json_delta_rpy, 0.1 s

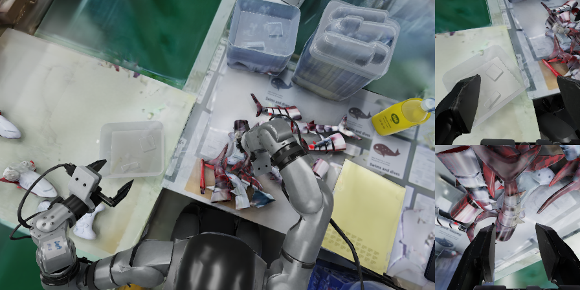R 321 -28 117, 15 7 -99, -51 86 -2, 41. L 161 276 231, 74 -34 -58, -38 -92 4, 80. Camera 149 39 858, 20 2 -98, 19 -98 2

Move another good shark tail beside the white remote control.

{"right": {"position": {"x": -0.3, "y": 0.7, "z": -0.4}, "rotation": {"roll": 0.4, "pitch": 0.2, "yaw": -0.2}}}
